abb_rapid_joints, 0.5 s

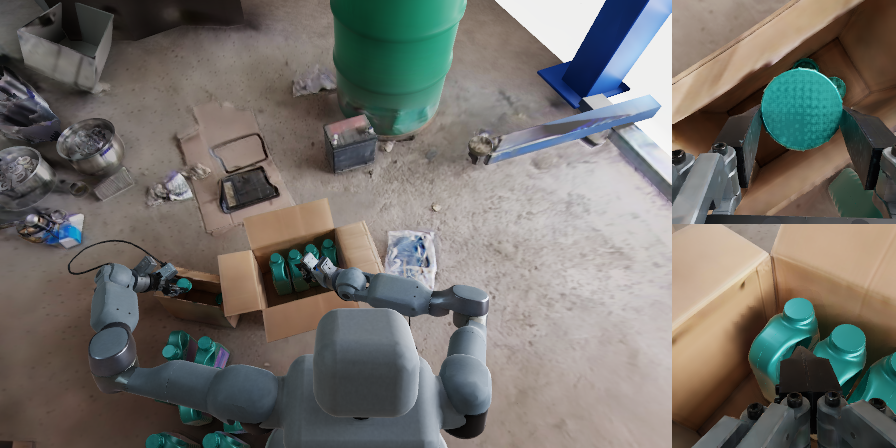R joints -9 70 -57 89 64 -23 18, 510 211 299, 48 68 -56, 82 -58 0, 0. L joints -10 -12 74 -49 -47 0 61, 443 628 275, 30 -30 -90, -70 -71 0, 48. Camera -105 27 1610, 52 2 -86, 1 -100 -2
T_ROB_R: MoveAbsJ [-9.3,70.5,-56.7,89.3,63.8,-23.0,17.8], vmax, fine, tool0;
T_ROB_R: g_MoveTo 0.0;
T_ROB_L: MoveAbsJ [-10.5,-12.2,74.0,-49.4,-46.7,0.3,61.0], vmax, fine, tool0;
T_ROB_L: g_MoveTo 47.8;

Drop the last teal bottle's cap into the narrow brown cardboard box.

T_ROB_R: MoveAbsJ [-8.7,66.8,-56.6,92.8,64.4,-23.1,17.4], vmax, fine, tool0;
T_ROB_R: g_MoveTo 49.0;
T_ROB_L: MoveAbsJ [-10.4,-12.3,74.0,-49.4,-46.7,0.3,61.0], vmax, fine, tool0;
T_ROB_L: g_MoveTo 92.3;
